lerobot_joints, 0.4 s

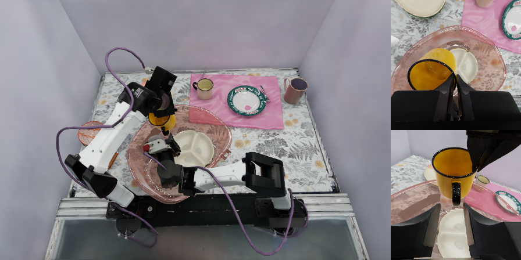R joints 83 113 74 42 70 -18, 218 148 222, 97 22 4, 20 -95 26, 41. L joints -35 88 103 -72 -16 -41, 297 128 278, 60 -7 -80, 14 -97 19, 5. Camera -183 16 952, 51 2 -86, 0 -100 -3
{"right_j1.pos": 82.9, "right_j2.pos": 112.6, "right_j3.pos": 74.0, "right_j4.pos": 42.2, "right_j5.pos": 70.4, "right_j6.pos": -17.9, "right_grip.pos": 45, "left_j1.pos": -35.1, "left_j2.pos": 88.1, "left_j3.pos": 103.3, "left_j4.pos": -71.9, "left_j5.pos": -16.1, "left_j6.pos": -41.3, "left_grip.pos": 5}

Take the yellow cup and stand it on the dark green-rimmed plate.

{"right_j1.pos": 80.3, "right_j2.pos": 111.7, "right_j3.pos": 74.3, "right_j4.pos": 40.8, "right_j5.pos": 67.0, "right_j6.pos": -16.0, "right_grip.pos": 46, "left_j1.pos": -35.1, "left_j2.pos": 88.1, "left_j3.pos": 103.3, "left_j4.pos": -71.9, "left_j5.pos": -16.1, "left_j6.pos": -41.3, "left_grip.pos": 0}
